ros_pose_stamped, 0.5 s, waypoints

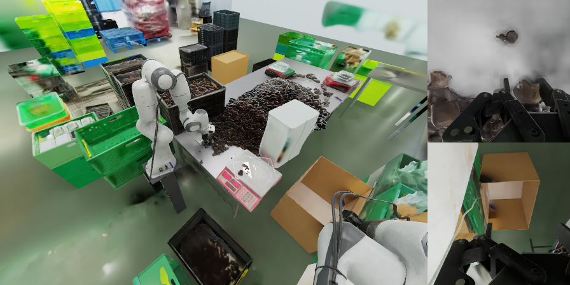R 345 -440 399, 48 2 -88, 0 100 2, 87. L 323 481 13, 1 0 -100, -11 99 0, 45. Camera -131 -254 994, 40 54 -74, 80 -60 0
right_pose: {position: {x: 0.3448, y: -0.4398, z: 0.3992}, orientation: {x: 0.001, y: 0.969, z: 0.012, w: 0.246}}
right_gripper: {position: 0.0871}
left_pose: {position: {x: 0.3231, y: 0.4813, z: 0.0131}, orientation: {x: -0.058, y: 0.998, z: -0.002, w: 0.004}}
left_gripper: {position: 0.0446}

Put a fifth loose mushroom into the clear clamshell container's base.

right_gripper: {position: 0.0874}
left_pose: {position: {x: 0.3229, y: 0.4816, z: 0.0148}, orientation: {x: -0.057, y: 0.998, z: -0.001, w: 0.004}}
left_gripper: {position: 0.0324}
